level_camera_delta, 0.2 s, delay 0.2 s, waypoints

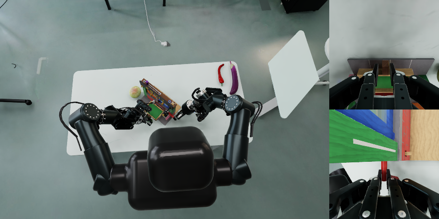R 61 1139 323, -51 83 -20, 56 50 66, 12. L -113 1136 329, 26 92 28, -75 1 66, 24. Camera 1214, -1 95 31, 100 1 0

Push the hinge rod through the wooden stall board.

R493499506500500500488 L500500499500499501501
